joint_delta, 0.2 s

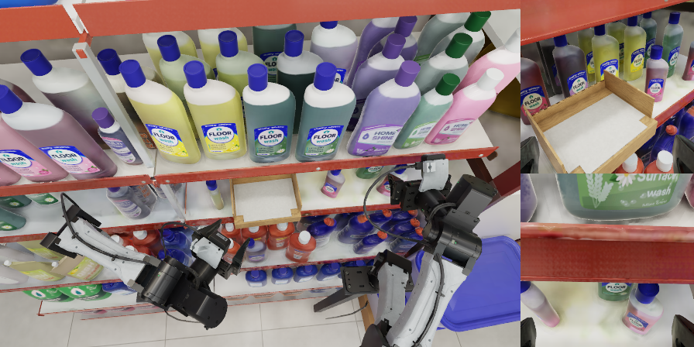R joints -30 32 57 -57 -29 -21, 199 -333 296, 87 4 -48, 7 -100 5, 82. L joints -118 46 43 -56 -78 -57, 79 109 265, 81 -55 -18, -57 -82 -3, 81. Camera -136 41 959, 48 -1 -88, -3 -100 -1

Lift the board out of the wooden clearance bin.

R721413378610704654483 L535562474529527578499
